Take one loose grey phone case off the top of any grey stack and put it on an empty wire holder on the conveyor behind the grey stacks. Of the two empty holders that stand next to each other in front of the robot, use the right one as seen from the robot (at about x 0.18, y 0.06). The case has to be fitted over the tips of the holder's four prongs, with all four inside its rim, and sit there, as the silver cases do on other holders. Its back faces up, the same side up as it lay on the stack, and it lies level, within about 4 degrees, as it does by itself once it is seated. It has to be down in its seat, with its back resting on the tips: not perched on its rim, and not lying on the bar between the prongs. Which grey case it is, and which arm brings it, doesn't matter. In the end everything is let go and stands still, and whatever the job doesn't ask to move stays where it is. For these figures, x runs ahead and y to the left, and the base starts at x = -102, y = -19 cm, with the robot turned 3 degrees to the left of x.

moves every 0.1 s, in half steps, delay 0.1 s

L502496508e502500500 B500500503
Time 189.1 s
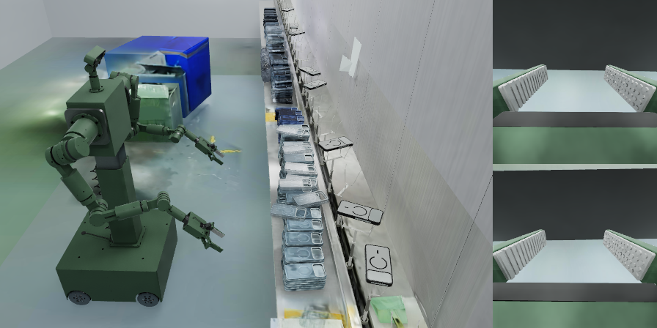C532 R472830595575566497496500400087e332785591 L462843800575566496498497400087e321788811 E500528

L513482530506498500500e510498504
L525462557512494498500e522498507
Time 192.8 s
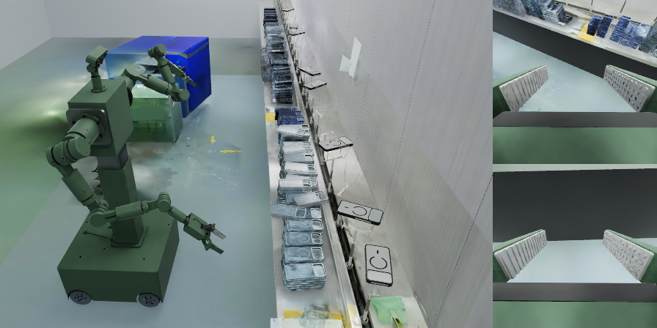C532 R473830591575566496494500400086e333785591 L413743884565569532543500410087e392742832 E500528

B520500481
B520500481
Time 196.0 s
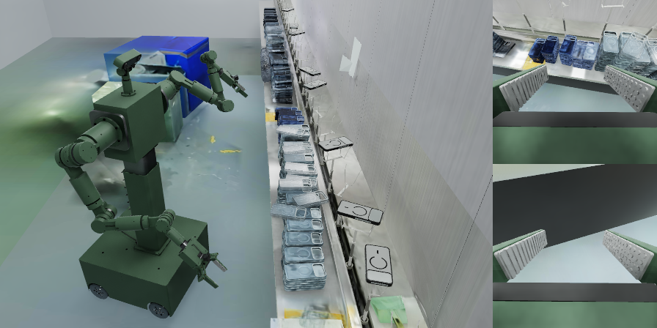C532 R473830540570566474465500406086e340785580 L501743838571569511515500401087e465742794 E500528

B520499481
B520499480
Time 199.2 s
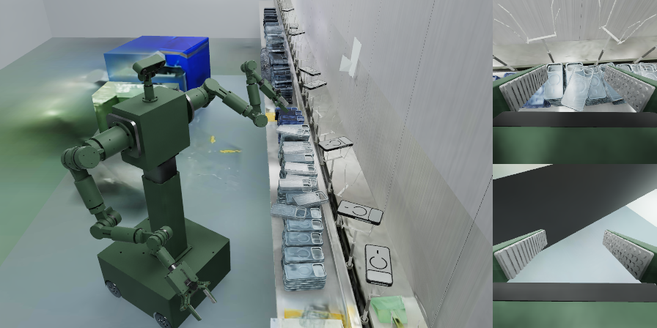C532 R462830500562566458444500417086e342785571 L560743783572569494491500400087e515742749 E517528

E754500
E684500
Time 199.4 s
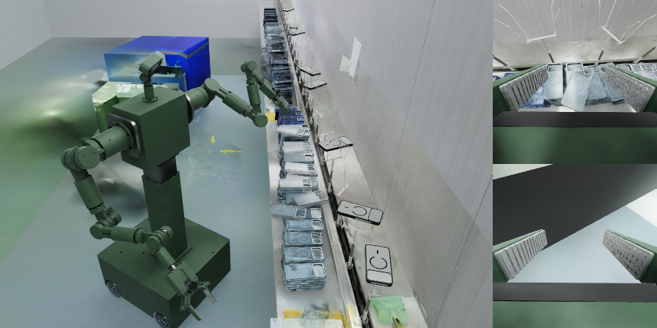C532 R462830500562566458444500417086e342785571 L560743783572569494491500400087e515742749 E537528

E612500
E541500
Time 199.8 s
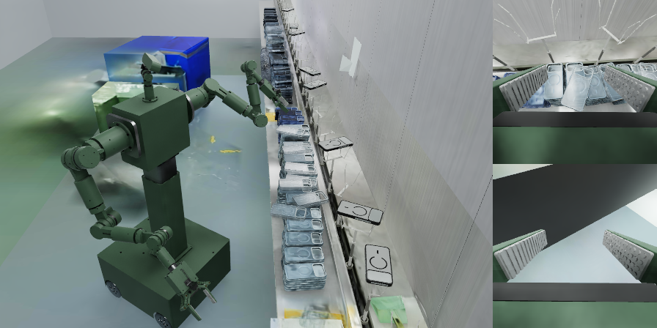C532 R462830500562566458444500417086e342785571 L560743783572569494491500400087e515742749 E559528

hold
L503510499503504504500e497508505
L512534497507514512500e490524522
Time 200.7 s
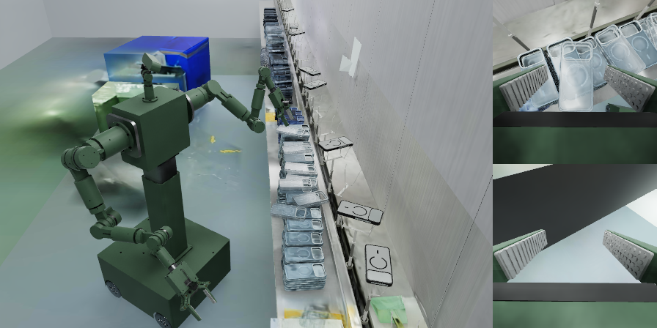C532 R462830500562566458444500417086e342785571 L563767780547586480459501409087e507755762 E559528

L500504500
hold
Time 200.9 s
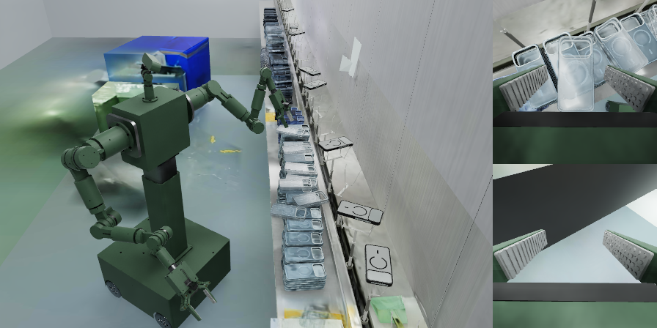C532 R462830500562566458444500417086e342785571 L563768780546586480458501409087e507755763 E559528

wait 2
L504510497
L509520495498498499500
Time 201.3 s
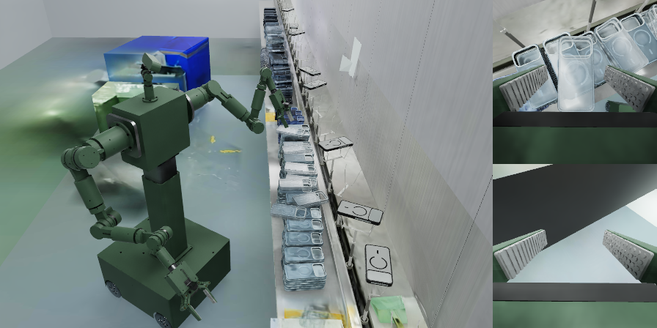C532 R462830500562566458444500417086e342785571 L564769780546586480458501409087e506756763 E559528

L506514496
L502514496
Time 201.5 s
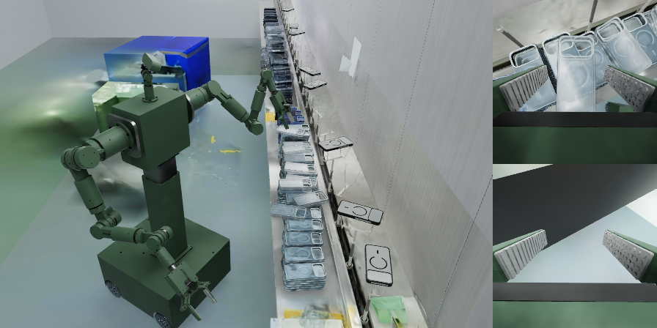C532 R462830500562566458444500417086e342785571 L564770779547586479459500409087e505757762 E559528

L504518497
L504516497
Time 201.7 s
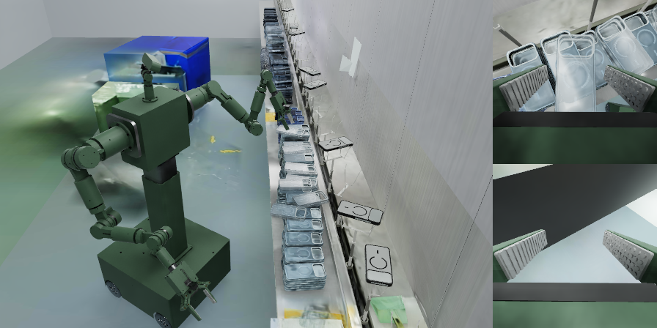C532 R462830500562566458444500417086e342785571 L565772779547586479459500409087e504758762 E559528

L501514498
L500514500
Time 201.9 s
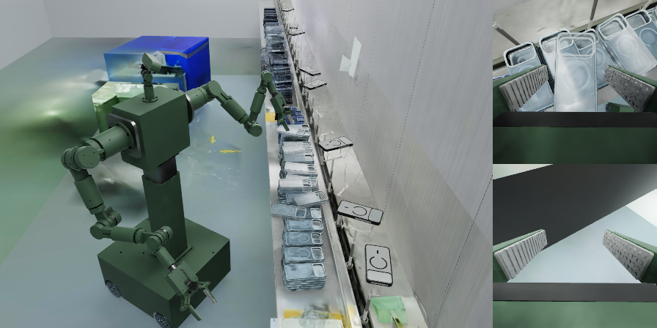C532 R462830500562566458444500417086e342785571 L565774779547586479459500409087e503760761 E559528

L500514500
L500512500
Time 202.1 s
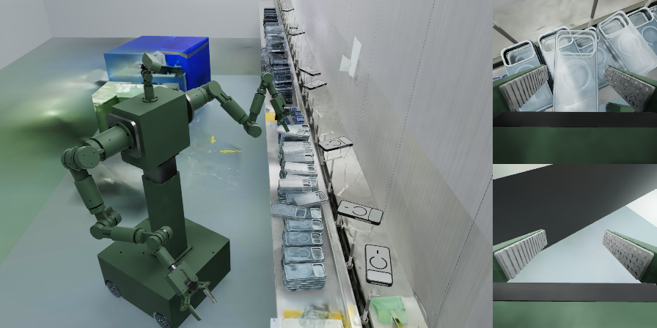C532 R462830500562566458444500417086e342785571 L565775779547586479459500409087e503760761 E559528

L498510499
L498506499
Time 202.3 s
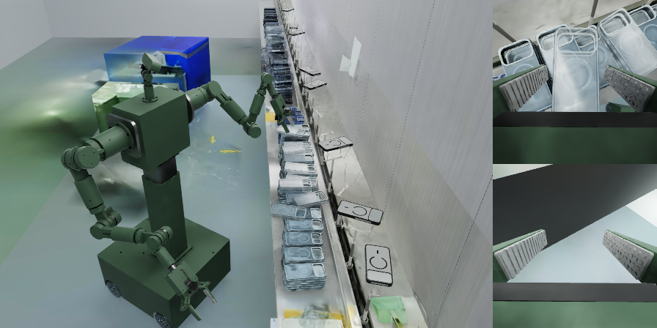C532 R462830500562566458444500417086e342785571 L565776779547586479459500409087e502761761 E559528

L500504500
L500504500
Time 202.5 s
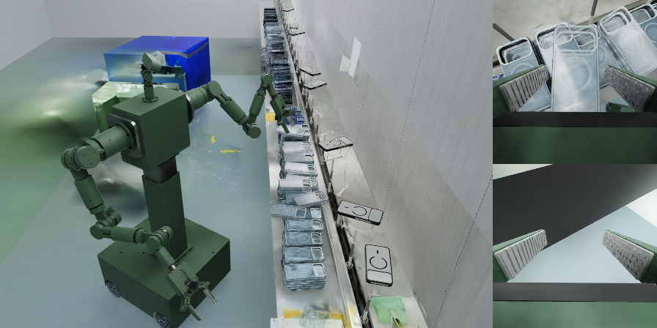C532 R462830500562566458444500417086e342785571 L565776779547586479459500409087e502762761 E559528

L500504500498500499495
L500502500498500499495
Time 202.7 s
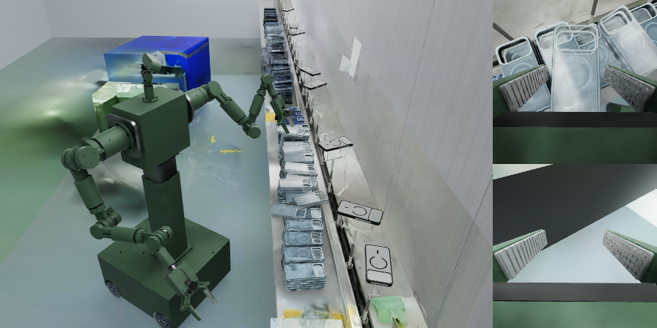C532 R462830500562566458444500417086e342785571 L565777779547586479459500409086e501762761 E559528

L500500500500500500495
L500500500502500501493
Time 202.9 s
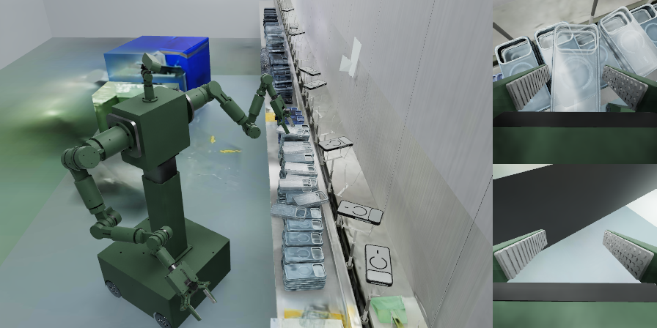C532 R462830500562566458444500417086e342785571 L565777779547586479459500409081e501762761 E559528

L500500500500500500493
L500500500500500500495
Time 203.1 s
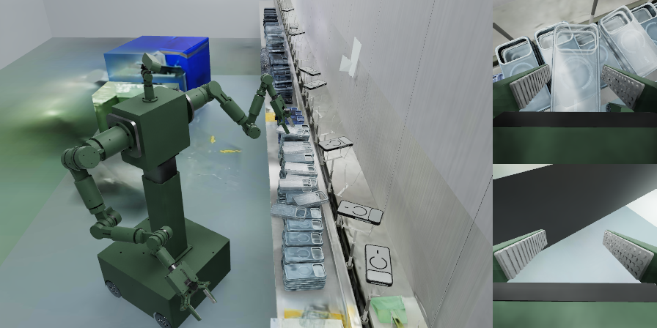C532 R462830500562566458444500417086e342785571 L565777779547586479459500409080e501762761 E559528

L500500500500500500493
L500500500500500500506
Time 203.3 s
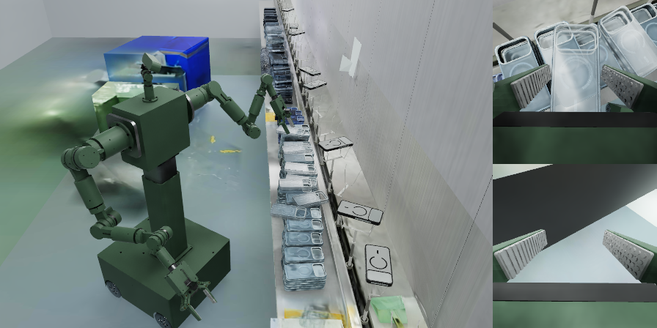C532 R462830500562566458444500417086e342785571 L565777779547586479459500409080e501762761 E559528

hold
L500492500
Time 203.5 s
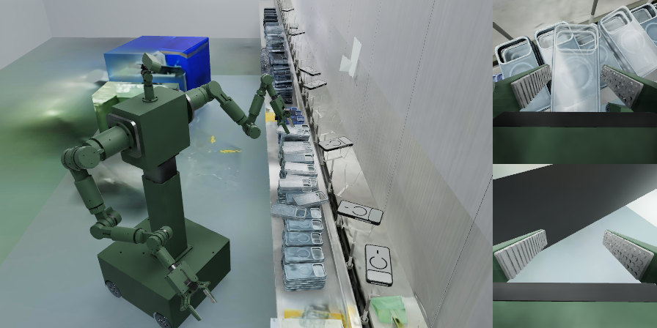C532 R462830500562566458444500417086e342785571 L565777779547586479459500409080e501762761 E559528

L500486500
L500480500
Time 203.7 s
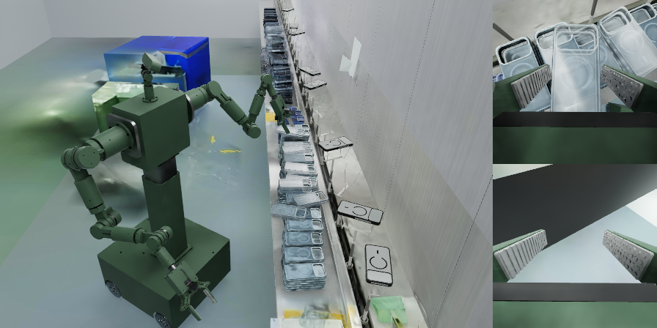C532 R462830500562566458444500417086e342785571 L565776779547586479459500409080e502761761 E559528

L500474500
L502482501
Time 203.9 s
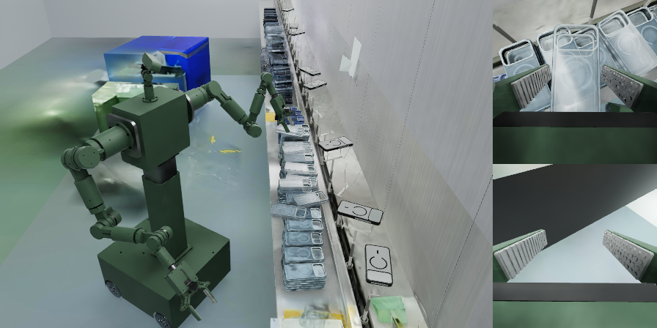C532 R462830500562566458444500417086e342785571 L565773779547586479459500409080e503760761 E559528

L502494501
hold
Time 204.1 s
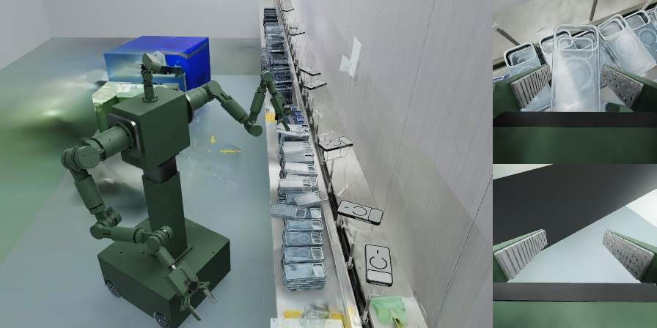C532 R462830500562566458444500417086e342785571 L565773779547586479459500409080e504759761 E559528

hold
L508492493e506494496
L530472474496496503500e524474487
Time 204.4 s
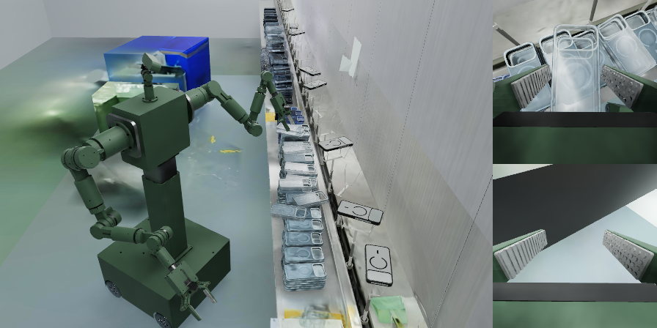C532 R462830500562566458444500417086e342785571 L565772778547586479459500409080e505758761 E559528

L554444452494490504500e543446474
L568414441496486505500e554424466
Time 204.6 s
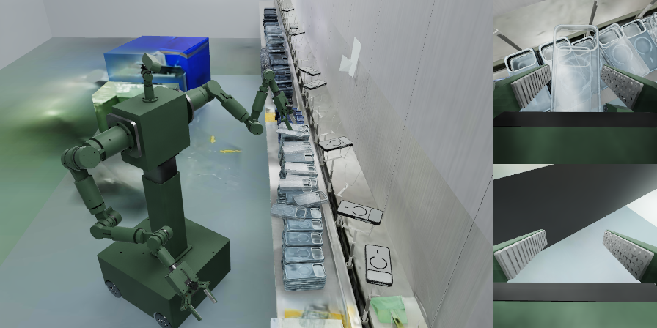C532 R462830500562566458444500417086e342785571 L573764772546587480465496406080e510750758 E559528

L570390441499482502500e557406465
L563374450503478499500e551398467
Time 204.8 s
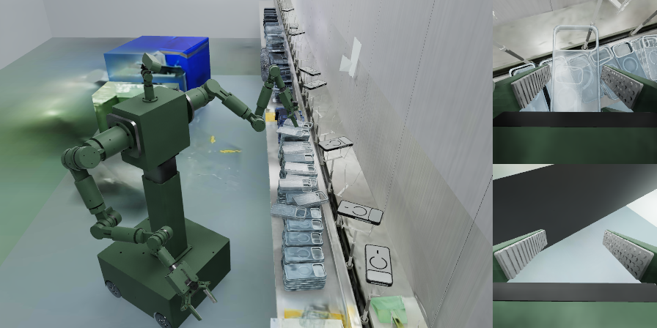C532 R462830500562566458444500417086e342785571 L578755768546587482470496405079e515743755 E559528

L553374463504478497500e542400471
L537394478504480495500e529418481
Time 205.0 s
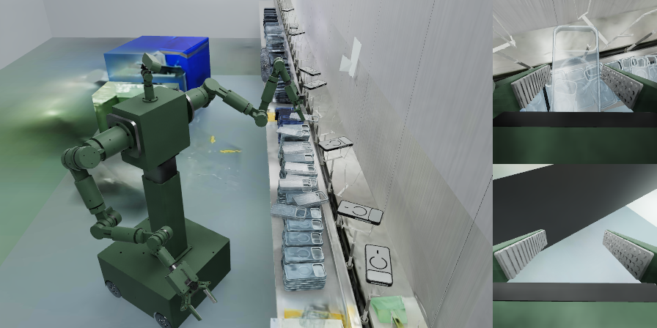C532 R462830500562566458444500417086e342785571 L584742763548587487479498402079e519733752 E559528

L520432490504486495500e514450489
L506472496e504480495
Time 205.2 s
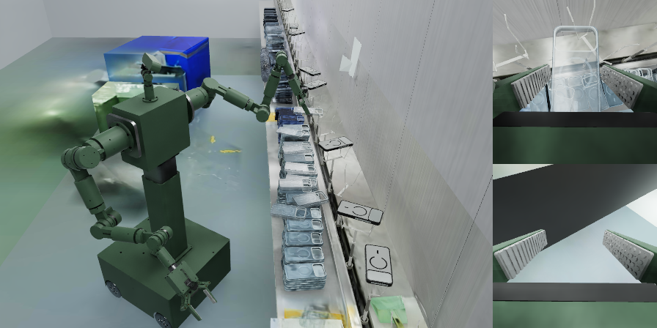C532 R462830500562566458444500417086e342785571 L587734762550586492484500401079e521727751 E559528

L501494498
hold
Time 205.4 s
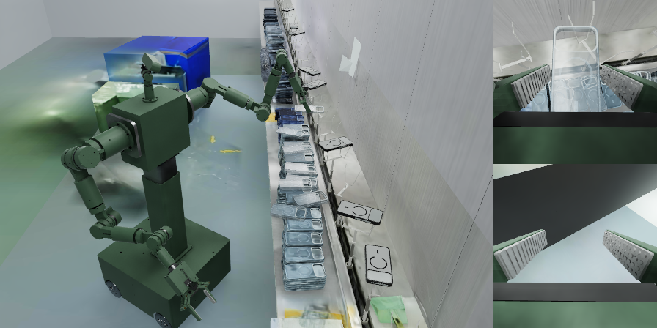C532 R462830500562566458444500417086e342785571 L587733761550586492484500401079e522726750 E559528

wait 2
L504500495499498502500e501498498
L517502488498490504500e502494492
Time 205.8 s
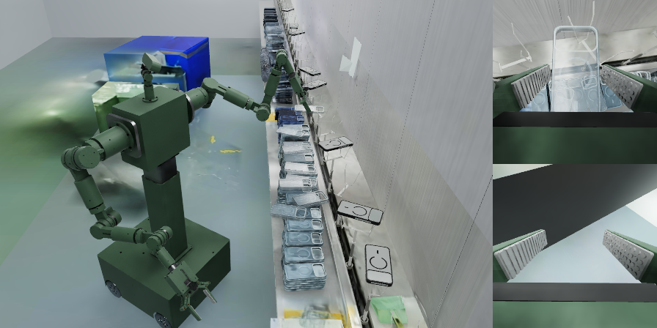C532 R462830500562566458444500417086e342785571 L587734761550586492485500401079e522726750 E559528

L530504479497480505500e501490485
L539506470497474507500e501486478
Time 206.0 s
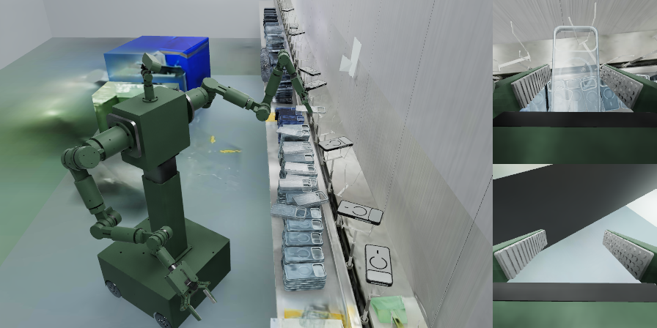C532 R462830500562566458444500417086e342785571 L590734759548587495493498400079e522725749 E559528

L544506463497468505500e502482472
L547506461500464504500e499480469
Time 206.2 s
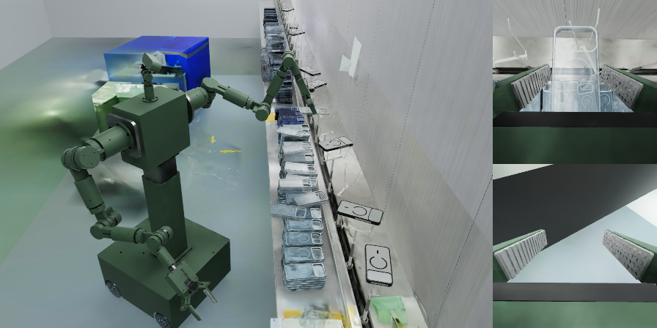C532 R462830500562566458444500417086e342785571 L595735756547588500506497400079e522723746 E559528

L549506461501462503500e499476469
L547504462503464499500e499476469
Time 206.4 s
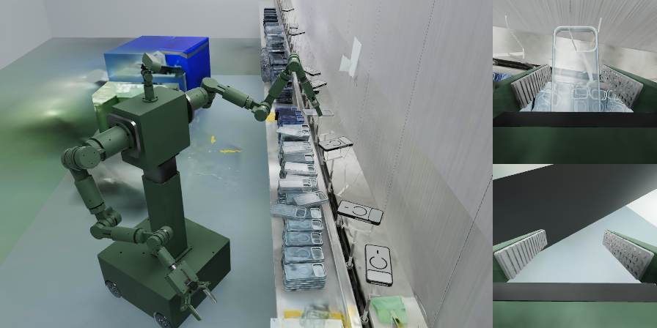C532 R462830500562566458444500417086e342785571 L601735752545589507521497402079e522721743 E559528

L540502466506468496500e499478471
L535498472505472494500e499480475
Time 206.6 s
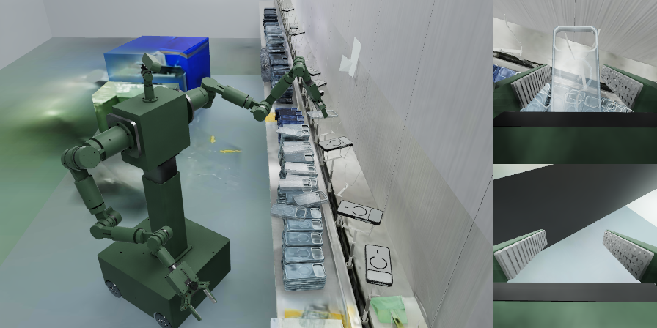C532 R462830500562566458444500417086e342785571 L606736748545588515533499406079e522718739 E559528

L526498479504478495500e500484482
L515498487504488497500e500488491
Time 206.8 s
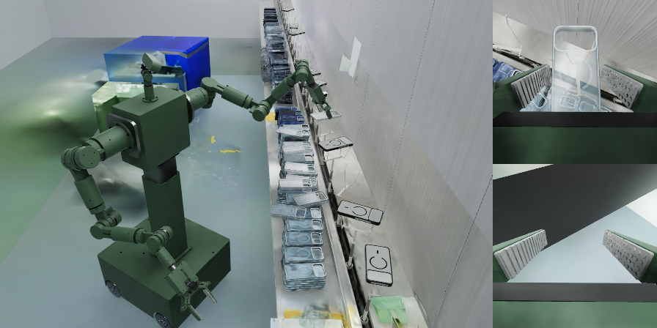C532 R462830500562566458444500417086e342785571 L609736745546587520541500409079e522717737 E559528

L506498496e500496496
hold
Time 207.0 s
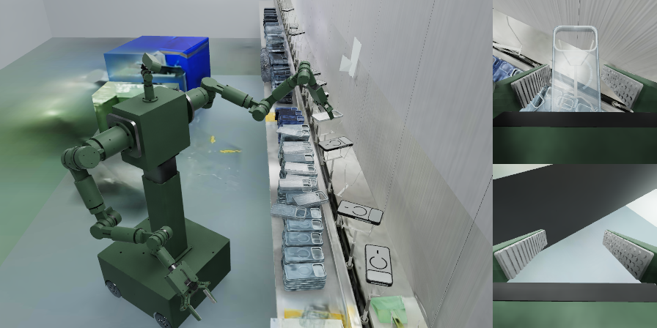C532 R462830500562566458444500417086e342785571 L609735745546586522543500410079e522716737 E559528

hold
hold
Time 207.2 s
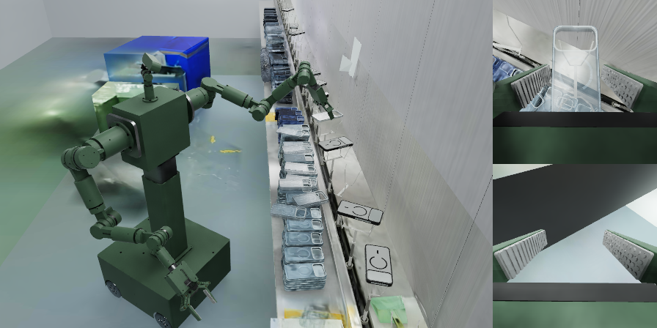C532 R462830500562566458444500417086e342785571 L609735745546586521542500409079e522716737 E559528

hold
L500504500
L501508498498502499500
L503510499
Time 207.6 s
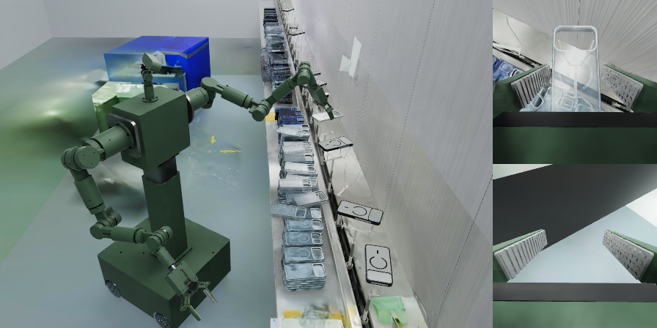C532 R462830500562566458444500417086e342785571 L609736745546586521542499409079e522717737 E559528

L503508499
L500506500
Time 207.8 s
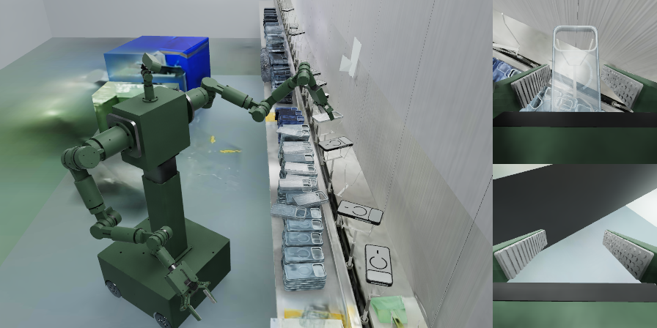C532 R462830500562566458444500417086e342785571 L610737745547586520542499409079e522718737 E559528

L500506500e505506518
L500508500e504506520
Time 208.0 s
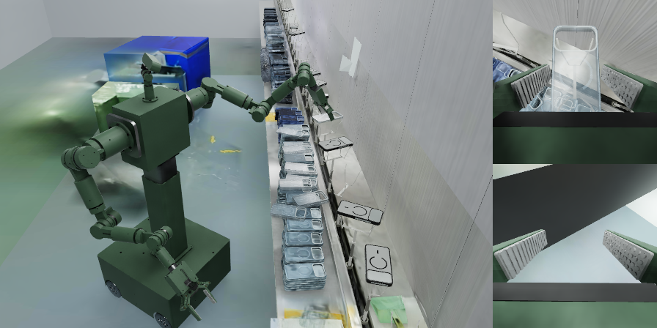C532 R462830500562566458444500417086e342785571 L610738744547586520541499409079e522718738 E559528

L500506504
L499506502
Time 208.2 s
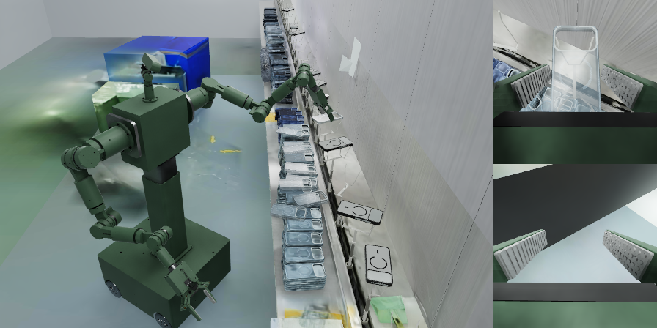C532 R462830500562566458444500417086e342785571 L610738745547586520541499409079e522719739 E559528

L500506500
L500504500
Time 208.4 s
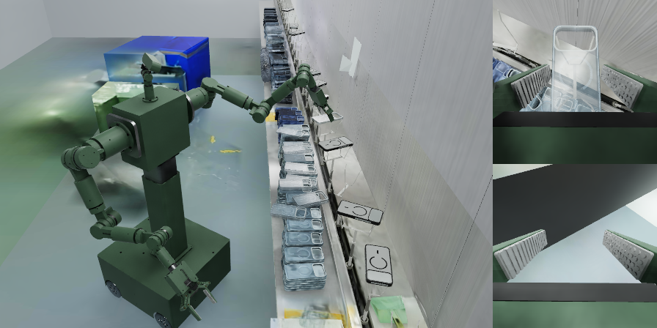C532 R462830500562566458444500417086e342785571 L610739745546586520541499409079e522719739 E559528

L500504500
L500504500e502502514
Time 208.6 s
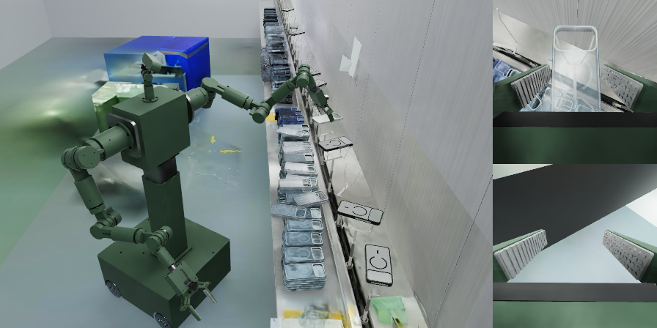C532 R462830500562566458444500417086e342785571 L610739744547586520541499409079e522720740 E559528

L500504500e503502517
L501504503
